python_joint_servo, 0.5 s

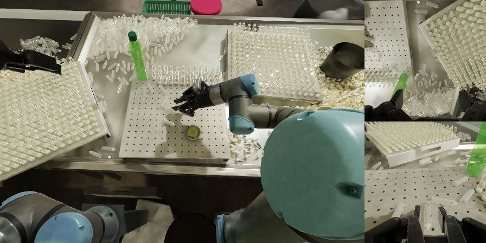R joints 88 -74 128 -150 -36 98, 471 32 107, 9 81 -58, 99 -11 0, 31. L joints 72 -126 112 -105 -83 -15, 380 357 411, 48 -2 -88, 1 100 -2, 88. Camera 86 2 747, 43 1 -90, 3 -100 1
right.servo_j([1.539, -1.287, 2.236, -2.622, -0.621, 1.706])
right.gripper.move(0.031)
left.servo_j([1.261, -2.198, 1.957, -1.826, -1.451, -0.258])
left.gripper.move(0.088)

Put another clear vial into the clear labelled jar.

right.servo_j([1.573, -1.180, 2.256, -2.833, -0.629, 1.808])
